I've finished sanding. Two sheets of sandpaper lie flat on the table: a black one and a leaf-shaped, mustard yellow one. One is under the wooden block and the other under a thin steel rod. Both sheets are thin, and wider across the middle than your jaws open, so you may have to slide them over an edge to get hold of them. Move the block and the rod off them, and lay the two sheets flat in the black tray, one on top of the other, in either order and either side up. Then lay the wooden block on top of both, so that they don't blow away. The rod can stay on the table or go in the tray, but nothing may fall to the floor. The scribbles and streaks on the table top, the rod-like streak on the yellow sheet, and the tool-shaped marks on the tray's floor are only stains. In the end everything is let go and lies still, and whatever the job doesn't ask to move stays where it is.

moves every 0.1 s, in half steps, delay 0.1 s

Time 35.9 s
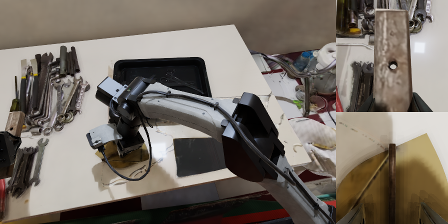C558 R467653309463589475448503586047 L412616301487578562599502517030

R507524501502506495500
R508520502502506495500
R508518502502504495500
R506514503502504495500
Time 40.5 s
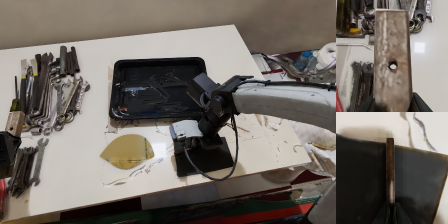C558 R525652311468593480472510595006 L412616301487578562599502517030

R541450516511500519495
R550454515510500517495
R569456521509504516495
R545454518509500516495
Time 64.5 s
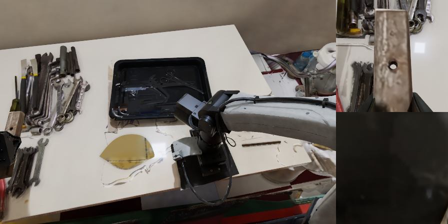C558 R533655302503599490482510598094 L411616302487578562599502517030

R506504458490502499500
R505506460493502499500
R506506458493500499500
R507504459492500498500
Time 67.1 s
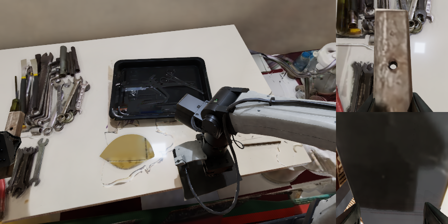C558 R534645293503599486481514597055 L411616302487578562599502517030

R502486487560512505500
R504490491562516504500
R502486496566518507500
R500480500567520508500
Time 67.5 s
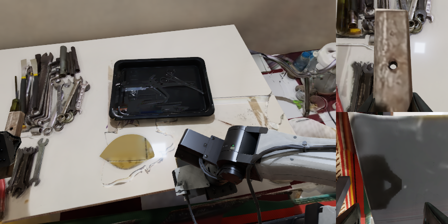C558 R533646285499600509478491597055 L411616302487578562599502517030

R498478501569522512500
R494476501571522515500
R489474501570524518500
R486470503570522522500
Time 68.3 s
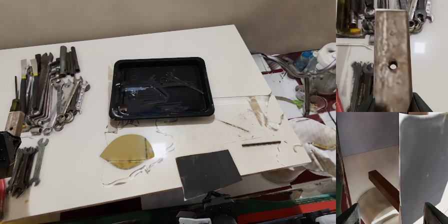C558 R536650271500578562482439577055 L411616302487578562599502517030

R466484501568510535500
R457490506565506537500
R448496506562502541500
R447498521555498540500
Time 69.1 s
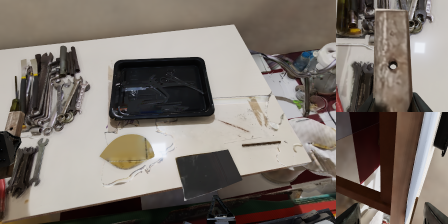C558 R538656274499542591489410542055 L411616302487578562599502517030

R453480531512492521500
R461476529512492514500
R466472529512492509500
R462472526510492510500
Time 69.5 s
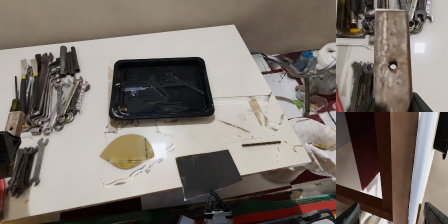C558 R536658277498541591494409541055 L411616302487578562599502517030

R463470528510490510500
R464468525512490509500
R466466521514492508500
R467468514512492509500
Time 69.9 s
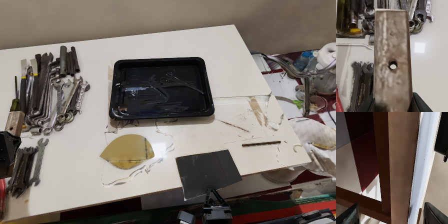C558 R536658280498542591493409541055 L411616302487578562599502517030

R466468512511492512500
R467468511511494512500
R466466510512494514500
R465468511511494515500
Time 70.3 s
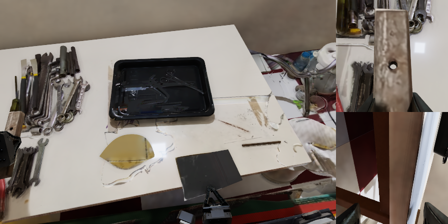C558 R535658280497541591492409541055 L411616302487578562599502517030

R465472508511494515500
R473478506509496508500
R480486502506496506500
R488492500503498505500
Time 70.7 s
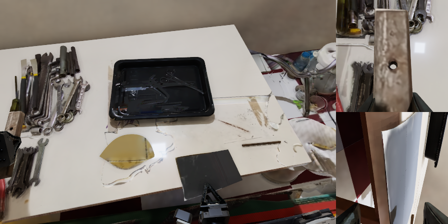C558 R532655281493538592496407537055 L411616302487578562599502517030

R497496499
hold
hold
hold
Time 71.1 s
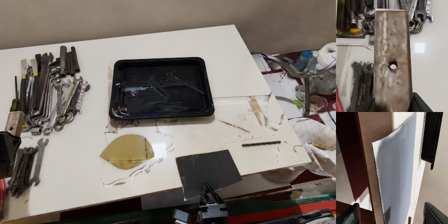C558 R531654282492536593496407536055 L411616302487578562599502517030

hold
R505502504
R509502511
R516502516
R526500522502500492500
R523502517503498489500
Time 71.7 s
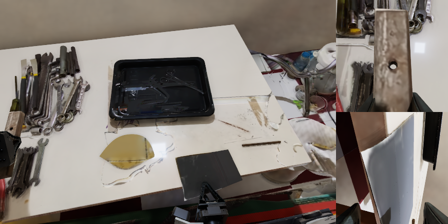C558 R531654283491537592501407538055 L411616302487578562599502517030

R519500510503498489500
R515502506503498489460
R515502506502498492460
R515502506502500492467
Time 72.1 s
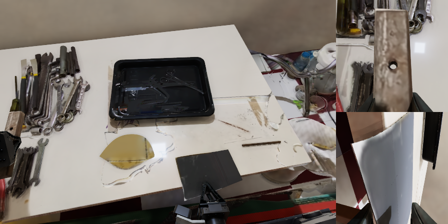C558 R531654284492537592500407537016 L411616302487578562599502517030

R515502506502500492485
R513504502499500494500
R513510502497502495500
R512510500495502496500
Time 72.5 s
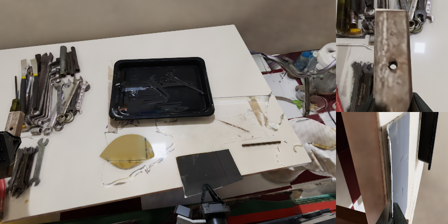C558 R532653285491535593497406535002 L411616302487578562599502517030

R509508500
R507462508
R505418513
R495378519
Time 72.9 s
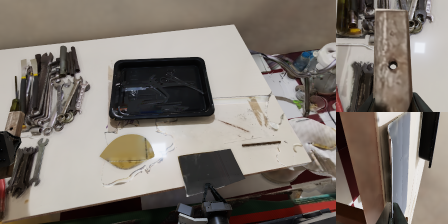C558 R534649286494538592497407538002 L411616302487578562599502517030

R484366521
R465368531504496502499
R449368540505494502499
R433378556509494495499
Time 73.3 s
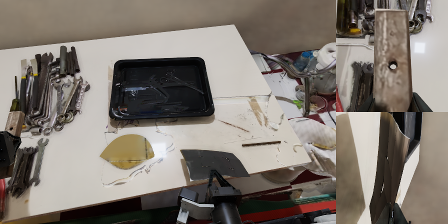C558 R533632290494540591501408540002 L411616302487578562599502517030

R423386567510492490499
R424408568510492485499
R435424564510492481499
R439438559508492482499
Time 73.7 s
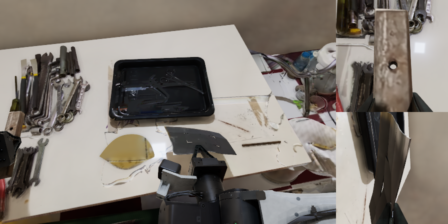C558 R522617301492539592505408540002 L411616302487578562599502517030

R454458537506494483499
R454472540505494484499
R442478549505494488499
R434472562504496491499
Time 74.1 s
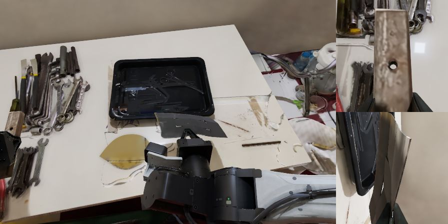C558 R515612309492538592501408538002 L411616302487578562599502517030

R451478544503496489499
R451484544501496490499
R443486553503496494499
R436484561
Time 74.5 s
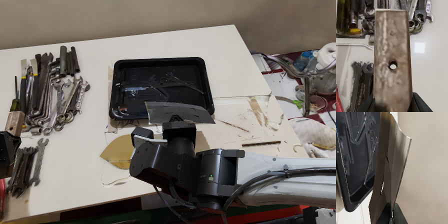C558 R507610318492538592499407538002 L411616302487578562599502517030

R450488546502498495499
R455490539502498495499
R456486536
R458488535
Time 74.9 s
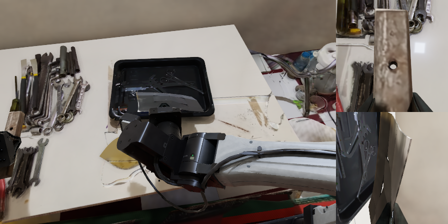C558 R502610325492538592496408538002 L411616302487578562599503517030

R464490530
R466488526
R471488521
R472488520
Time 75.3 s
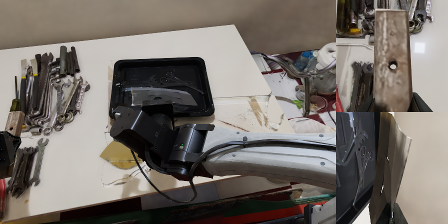C558 R498610329492539592495408538002 L411616302487578562599503517030

R474488519
R472490520
R472488520
R477490516
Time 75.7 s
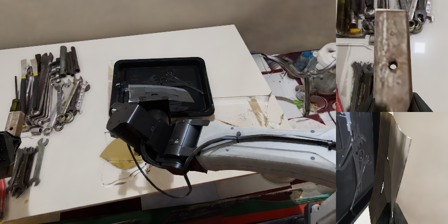C558 R496610332492539592495408538002 L411616302487578562599503517030

R483490510
R483490507
R485490506
R485490506
R485490506
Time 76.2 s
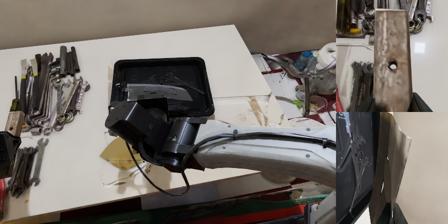C558 R495609332492539592495408538002 L411616302487578562599503517030

R489492504
R495494503
R498496501
hold
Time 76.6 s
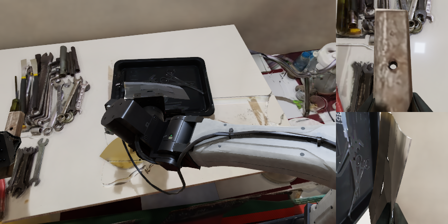C558 R493609333491538592496408538002 L411616302487578562599503517030

hold
hold
hold
hold
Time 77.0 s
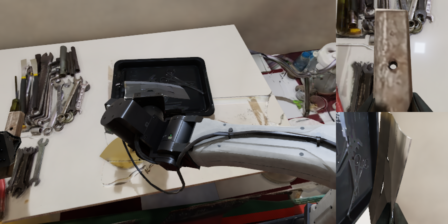C558 R493609333492538592496407537002 L411616302487578562599503517030

hold
hold
R495502528
R491502558
R491508581
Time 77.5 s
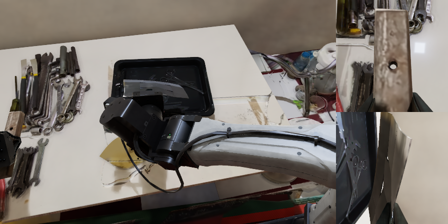C558 R492608335492536593497407536002 L411616302487578562599503517030

R495512565495496496499
R490514563495492496499
R483512567496490498499
R481512580496492498499
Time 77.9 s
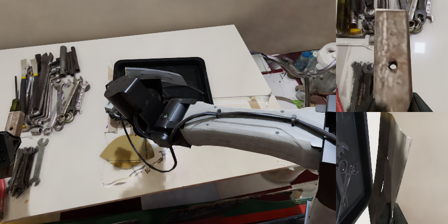C558 R492608347494535593498406535002 L411616302487578562599503517030

R489514561494492494499
R485522559494492497499
R481526564495492498499
R482532574496492500499
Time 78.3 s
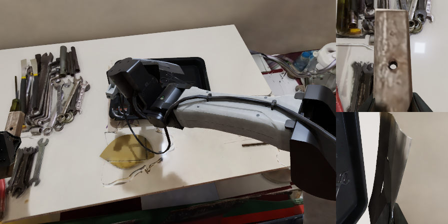C558 R490610359494536593497407536002 L411616302487578562599503517030

R489554566495494498499
R490566552495492498499
R489578534495492498499
R490586524495492498499
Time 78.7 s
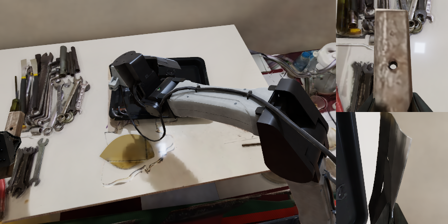C558 R489617370494536593498407535002 L411616302487578562599503517030

R499584503482492496499
R507586484467494494499
R513580470454494496499
R508568466450498505499
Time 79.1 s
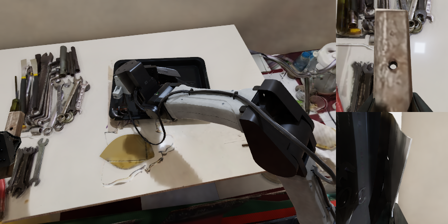C558 R490630369495545589491411545002 L411616302487578562599503517030

R501554469452500513499
R497548474458502515499
R495548475462502514499
R495540482473502513499
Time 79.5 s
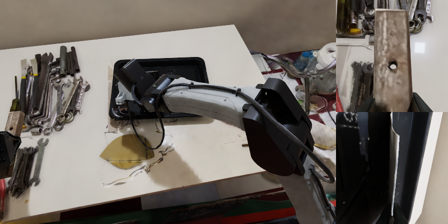C558 R491637364497565576489424564002 L411616302487578562599503517030

R496538484476502511499
R498536485476502507499
R501536486475500505499
R502534487478500506499
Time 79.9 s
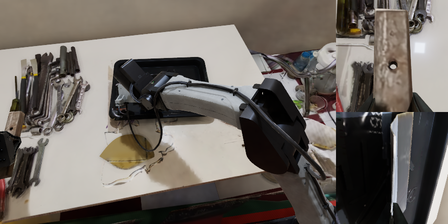C558 R491641362496572569491431571002 L411616302487578562599503517030

R502532487478502506499
R502530487478502506499
R501530486480502505499
R502526487482502505499
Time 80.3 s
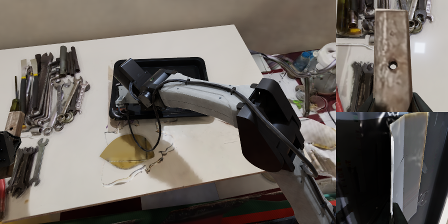C558 R491644360496577564491436577002 L411616302487578562599503517030

R501522490487500505499
R502518492489500504499
R503518494490502503499
R503516494490502503499
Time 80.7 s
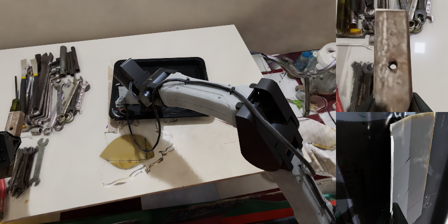C558 R491645360496579562491438578002 L411616302487578562599503517030

R503516494490502503499
R504514495492500502499
R502508496
R503506498
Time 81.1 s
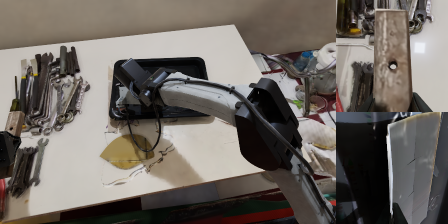C558 R491647359495581559492441580002 L411616302487578562599503517030

R503504498
R503504498
R503504498
R502504499
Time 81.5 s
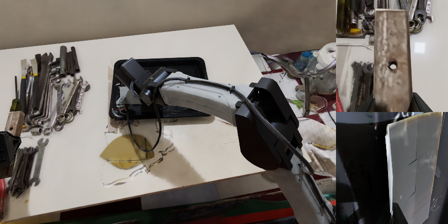C558 R491647359494581558493441581002 L411616302487578562599503517030

R502504499
R502502499
R502502499
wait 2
R502502499500500500519
R502502499500500500519
R502502499500500500513
hold
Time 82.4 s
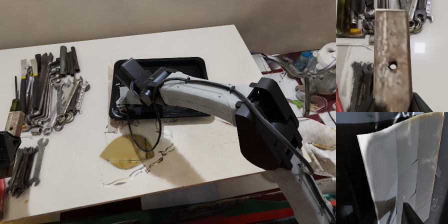C558 R491647359494581558493442581020 L411616302487578562599503517030

hold
hold
R502466478
R501432458
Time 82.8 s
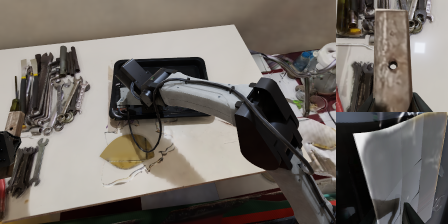C558 R492648359495582558492442581020 L411616302487578562599503517030

R497402437
R480364428509500508500
R461376428499504519540
R455408433485508527540
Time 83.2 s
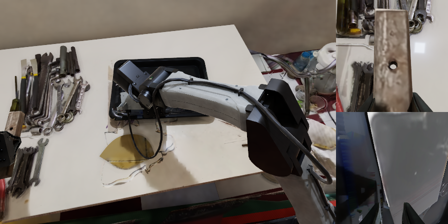C558 R494640347500585552489448585041 L411616302487578562599503517030

R446444441474512535540
R437466437466512538535
R429484427460512539523
R423502420456510536506
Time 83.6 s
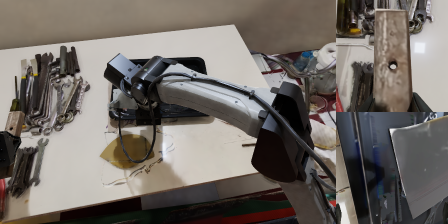C558 R489635339492592539501461592094 L411616302487578562599503517030

R424516414452508534500
R425518412451508532500
R429512416455508530500
R434504425458506528500
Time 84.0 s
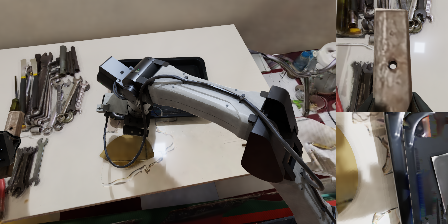C558 R481640329482596521510481598094 L411616302487578562599503517030

R444500433464504525500
R456492451476502518500
R461490455479502516500
R461492460483500514500
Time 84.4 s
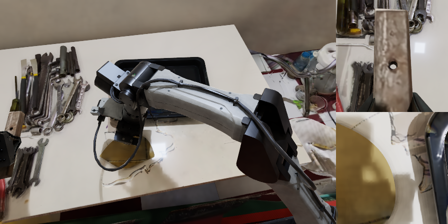C558 R476642321474596506515498599094 L411616302487578562599503517030

R462494462483500514500
R464494465486500512500
R463492468487500514500
R464492470489498513500
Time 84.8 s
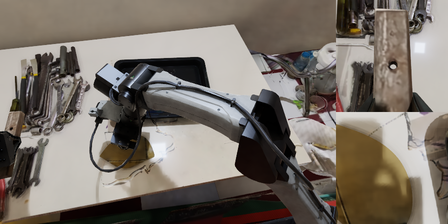C558 R474643317471596499517506598094 L411616302487578562599503517030

R468494468488498511500
R471498468489498509500
R474498474492498509500
R477496479495498507500
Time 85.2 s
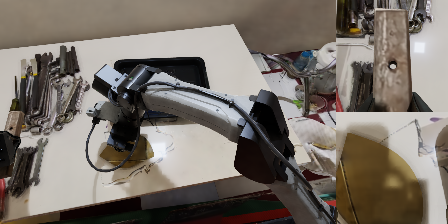C558 R472644315468594494518512598094 L411616302487578562599503517030

R480494481497496506500
R485494481
R485496481
R486496483
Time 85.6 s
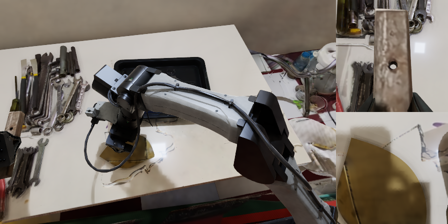C558 R471643315466594494518513598094 L411616302487578562599503517030

R487496485
R492496491
R496498498
hold
